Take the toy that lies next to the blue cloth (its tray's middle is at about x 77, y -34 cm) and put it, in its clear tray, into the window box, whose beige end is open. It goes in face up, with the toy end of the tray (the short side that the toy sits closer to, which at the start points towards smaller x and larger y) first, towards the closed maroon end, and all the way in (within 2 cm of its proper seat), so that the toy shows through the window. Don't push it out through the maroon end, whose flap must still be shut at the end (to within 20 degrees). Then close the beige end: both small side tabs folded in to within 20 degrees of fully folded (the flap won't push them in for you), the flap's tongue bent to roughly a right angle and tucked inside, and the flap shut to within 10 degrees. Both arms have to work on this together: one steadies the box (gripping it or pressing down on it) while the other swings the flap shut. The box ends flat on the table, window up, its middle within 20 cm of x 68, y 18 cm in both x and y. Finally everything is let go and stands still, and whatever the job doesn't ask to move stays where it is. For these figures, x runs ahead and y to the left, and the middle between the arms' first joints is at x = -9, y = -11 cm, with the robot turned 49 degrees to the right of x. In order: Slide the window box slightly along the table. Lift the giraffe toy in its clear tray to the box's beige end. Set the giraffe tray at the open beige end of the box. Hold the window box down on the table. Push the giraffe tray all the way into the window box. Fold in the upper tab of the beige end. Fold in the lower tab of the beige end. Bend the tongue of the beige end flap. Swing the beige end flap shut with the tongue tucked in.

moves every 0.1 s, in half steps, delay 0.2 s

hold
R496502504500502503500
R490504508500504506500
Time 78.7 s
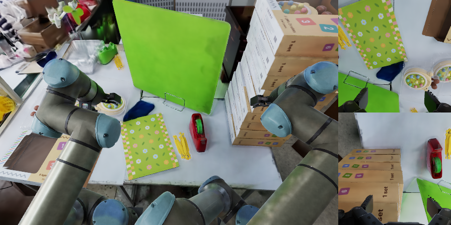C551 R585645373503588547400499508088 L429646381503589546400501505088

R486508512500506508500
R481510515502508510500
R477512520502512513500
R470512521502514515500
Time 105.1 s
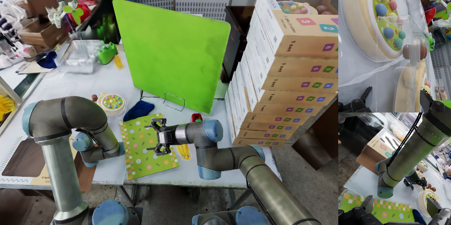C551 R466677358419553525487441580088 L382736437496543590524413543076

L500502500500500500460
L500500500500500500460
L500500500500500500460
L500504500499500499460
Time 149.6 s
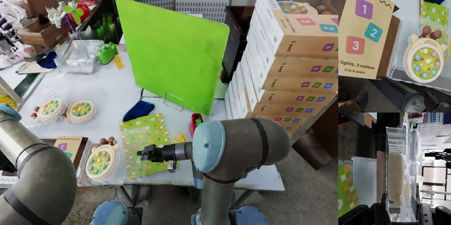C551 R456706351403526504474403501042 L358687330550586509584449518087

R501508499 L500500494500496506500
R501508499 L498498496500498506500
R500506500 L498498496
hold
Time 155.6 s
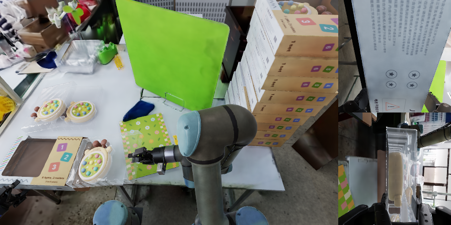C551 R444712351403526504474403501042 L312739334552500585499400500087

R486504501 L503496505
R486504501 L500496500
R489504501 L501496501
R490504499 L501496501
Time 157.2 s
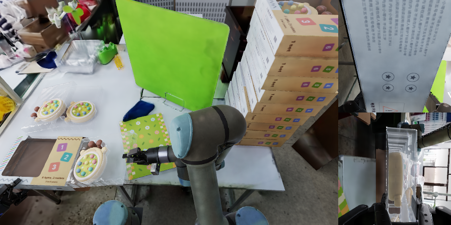C551 R437714352403526503474403501042 L313738335552500585500400500087

R494502500
R494502500
R494502500
L500500500500500500460
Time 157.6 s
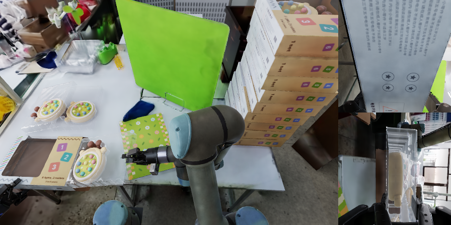C551 R436714352403526503474403501042 L313738335552500585500400500087

L500500500500500500460
L500500500500500500460
L500500500500500500460
L500500500500500500460
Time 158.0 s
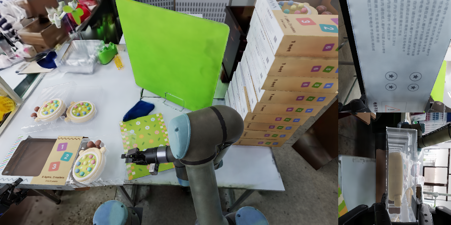C551 R436714352403526504474403501042 L313738335552500585500400500077

L500500500500500500460
hold
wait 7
R500500500500500500514
hold
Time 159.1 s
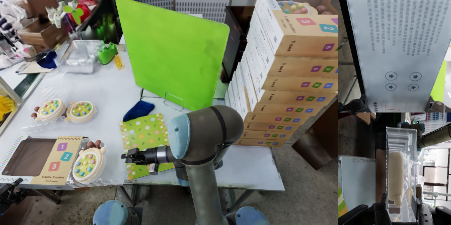C551 R436714352403526504474403501042 L313738335552500585500400500077

hold
R500500500500500500496
R500500500500500500488
R500500500500500500489
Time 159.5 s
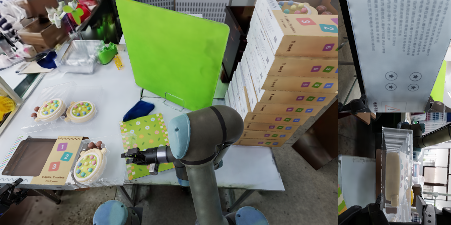C551 R436714352403526504474403501056 L313738335552500585500400500077

hold
hold
hold
hold
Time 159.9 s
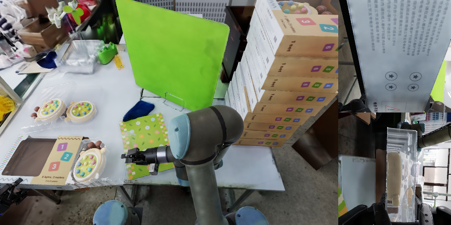C551 R436714352403526504474403501044 L313738335552500585500400500077

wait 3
R499512499500500497508
R497524500500500497508
R496534502500500494508
R497534503
R497528503
R496530502501500496500
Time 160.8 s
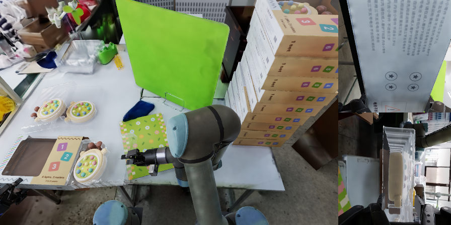C551 R435718352404528503472404501052 L313738335552500585500400500077

R494530500500500494500
R494534500501500493500
R496532502500500494500
R496530502
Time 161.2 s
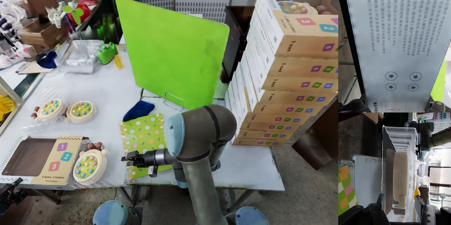C551 R435724352405531503469405501053 L313738335552500585500400500077

R496530499500500494507
R494532500500500494507
R494532500501500493506
R494534500500500494500
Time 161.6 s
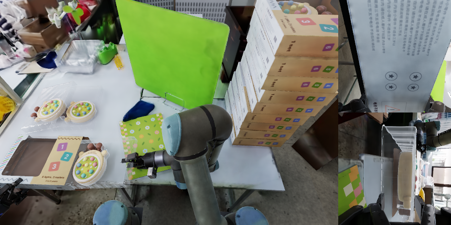C551 R434730352406534503466406501060 L313738335552500585500400500077

R496530499
R508518500498500487505
R524506500499500480505
R527498500500500479505
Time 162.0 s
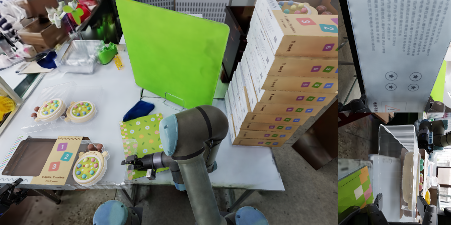C551 R433735352407537503463407502060 L313738335552500585500400500077

R528500501500502482506
R528500501500500479506
R527498500500500482506
R527500500502500486488
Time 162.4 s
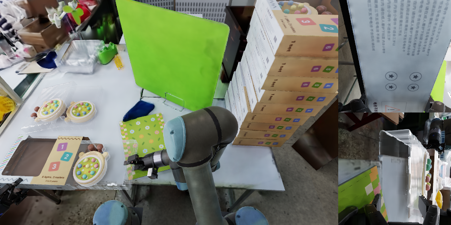C551 R438736352413549503451413503067 L313738335552500585500400500077

R530506500501502490488
R534506501501500490488
R533506502500500492500
R520504502
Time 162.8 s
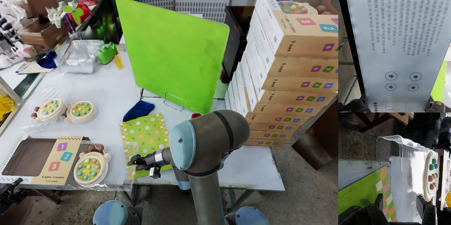C551 R443737351418557503443418503058 L313738335552500585500400500077

R521504500500500494488
R526506501501500493488
R534506501501500490489
R534508501501500490500
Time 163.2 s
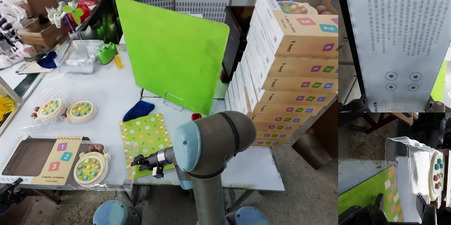C551 R447738351420560503440420503052 L313738335552500585500400500077

R521504500500500494500
R510500501500500497460
R501498501500500500460
R501498501500500500460
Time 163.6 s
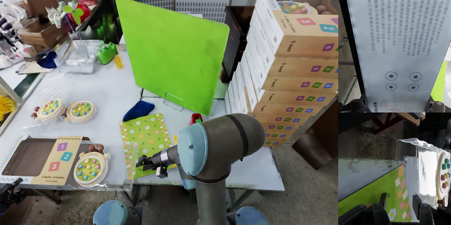C551 R452739351423564503436423503045 L313738335552500585500400500077

R501500501501500501473
R501500501500500500489
R500500500500500500495
hold
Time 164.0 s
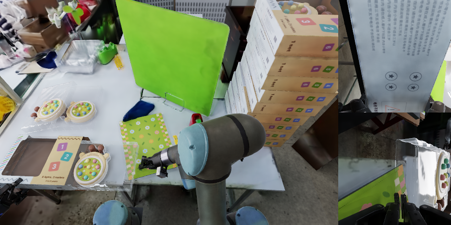C551 R452739352423564503436423503003 L313738335552500585500400500077

hold
hold
hold
hold
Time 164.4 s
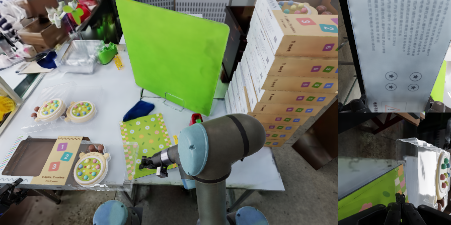C551 R452739352423564503436423503000 L313738335552500585500400500077

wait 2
R492510500
R483518501
R477524501
R483516501
R480508501
R475502501
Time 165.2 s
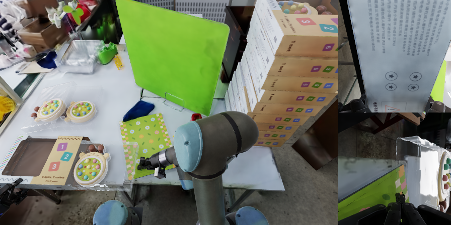C551 R449742352423564503436423503000 L313738335552500585500400500077

R468500503
R468500503
R468500503
R467502500
